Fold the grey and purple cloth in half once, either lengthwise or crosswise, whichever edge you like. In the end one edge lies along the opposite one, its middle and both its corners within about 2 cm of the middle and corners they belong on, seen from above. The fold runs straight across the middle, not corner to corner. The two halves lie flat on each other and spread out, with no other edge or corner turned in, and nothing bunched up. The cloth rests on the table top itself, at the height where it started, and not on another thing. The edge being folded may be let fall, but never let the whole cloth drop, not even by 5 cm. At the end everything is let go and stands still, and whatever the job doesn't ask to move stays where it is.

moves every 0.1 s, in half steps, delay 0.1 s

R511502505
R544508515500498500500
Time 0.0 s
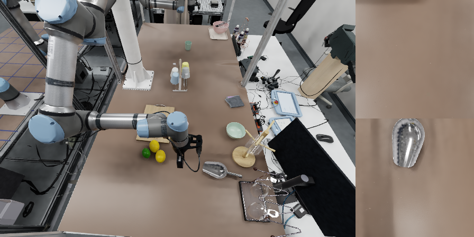C554 R508693326509599492489492401089 L541700740504600501498501400088

R593516538500494500500
R650524568500490502500
R707534610500486502500
R676530597500488502500
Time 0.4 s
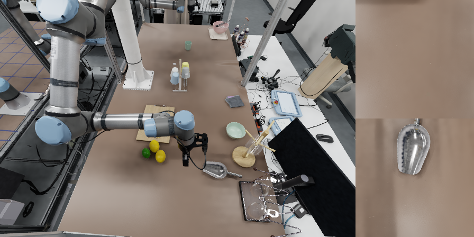C554 R517695329508599492491492401089 L541700740504600501498501400088

R708536638500486502500
R736542685500484502500
R693534660500488502500
R717540715502484502500
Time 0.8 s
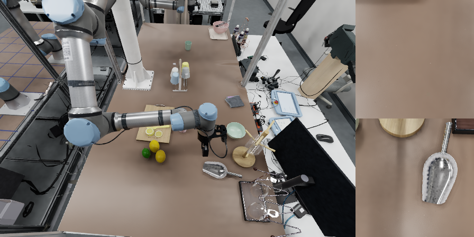C554 R542699345508599492497492400089 L541700740504600501498501400088

R657530668502488502500
R680536728504486502500
R632526679504490502500
R654530743504488502500
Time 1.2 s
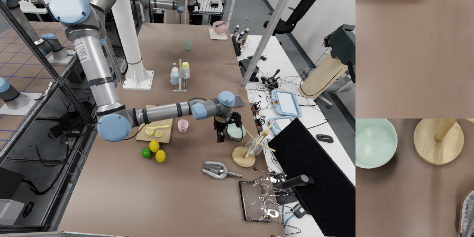C554 R564704368507600494503493400089 L541700740504600501498501400088

R614522693504490502500
R627526754504488502500
R592518699504490502500
R598520751506488503500
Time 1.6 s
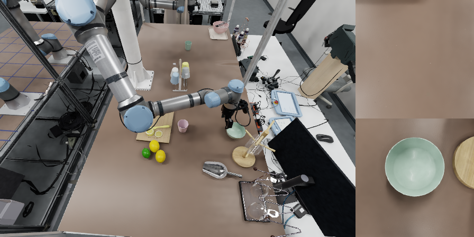C554 R580707393507600496507495400089 L541700740504600501498501400088

R572514693504490502500
R572512733506490503500
R564510749506490501500
R548506700504492502500
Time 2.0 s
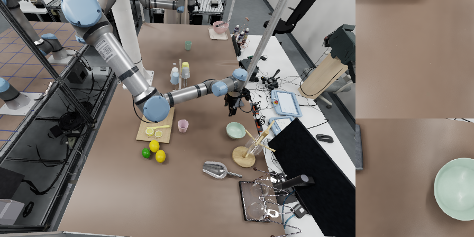C554 R590709419506600498511497401089 L541700740504600501498501400088

R539504691504492502500
R526502648504494502500
R518502605
R509500567
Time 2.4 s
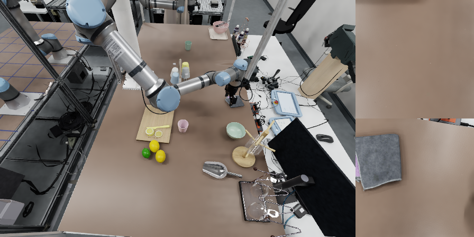C554 R596710442505600500515499401089 L541700740504600501498501400088

R504500538
R502500520
R501500512
R501500508
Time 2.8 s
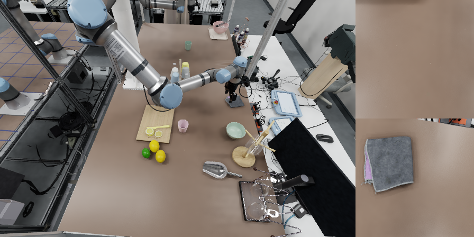C554 R596710448505600501515500401089 L541700740504600501498501400088

R501500506
hold
hold
hold
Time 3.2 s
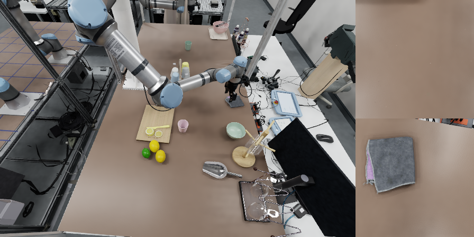C554 R597710449505600501515500401089 L541700740504600501498501400088

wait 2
R504502498
R514514498497498494500
R530528501496498486500
R547546505496496478500
R563562509497496470500
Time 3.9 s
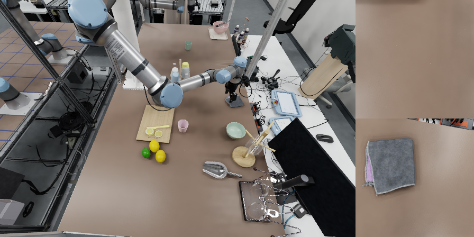C554 R598711449507600500516499401089 L541700740504600501498501400088

R576574514498496462500
R585582521501496456500
R587584527503496451500
R584580531506496449500
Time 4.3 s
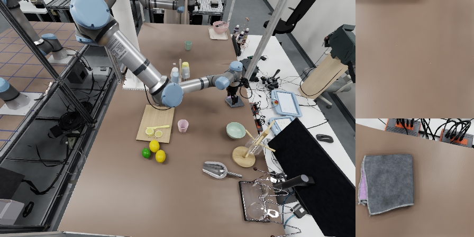C554 R607720451521598500518496402089 L541700740504600501498501400088

R576574534510498449500
R566564537514500448500
R554552536517500452500
R542540534517500458500
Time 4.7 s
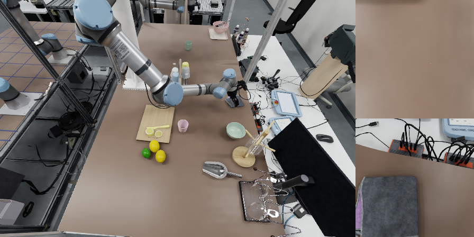C554 R617730455544590504518496402089 L541700740504600501498501400088

R531530527514502464500
R520520520511502475500
R511512513508502483500
R507506507505500489500
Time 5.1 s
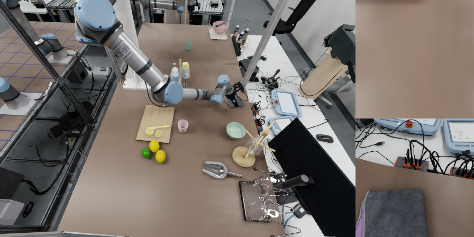C554 R620733458555583509517499401089 L541700740504600501498501400088

R504502504
hold
hold
hold
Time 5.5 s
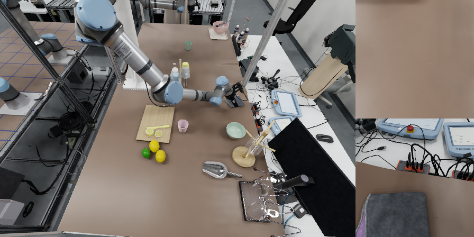C554 R621734459558581510517500401089 L541700740504600501498501400088

hold
hold
hold
R502512500500502502460
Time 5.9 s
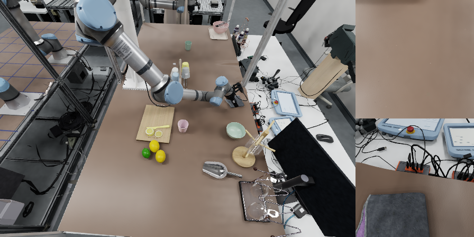C554 R621734459558581510517500401089 L541700740504600501498501400088

R502522500500504502460
R504532500500506502460
R504532502500506500490
R506532501500506500460
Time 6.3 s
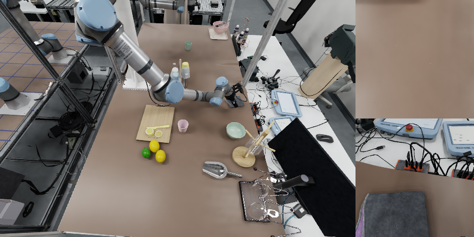C554 R621736459558581509516500401072 L541700740504600501498501400088

R508530501500504500473
R508528501500502500487
R506524501500500500485
R504522502500500500490
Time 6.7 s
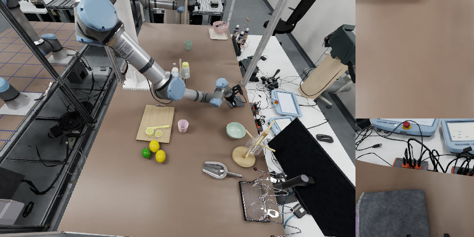C554 R622740459558581508514500401041 L541700740504600501498501400088

R502518500500500500488
R500514500500500500489
R500508500500500500465
R500504500500500500467
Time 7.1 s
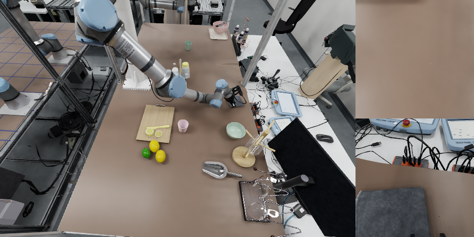C554 R623742459558581508514500401032 L541700740504600501498501400088

R500502500500500500471
R500502500500500500474
R500500500500500500483
R498500500500500500491
